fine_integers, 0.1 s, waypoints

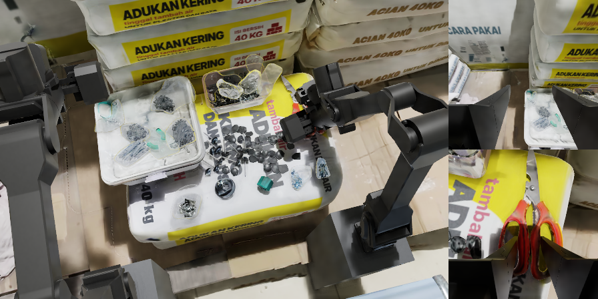R 317 -243 25, 37 8 -93, 20 -98 0, 27. L 357 267 376, 79 0 -62, 0 -100 0, 58. Camera -86 79 1025, 35 -9 -93, -25 -97 0
31702,-24291,2497,-30291,-3024,-5937,2698,35681,26681,37562,28223,-37,13762,5840

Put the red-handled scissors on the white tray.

31664,-24385,2502,-30320,-3121,-5916,1795,35624,26650,37498,28294,14,13756,5874
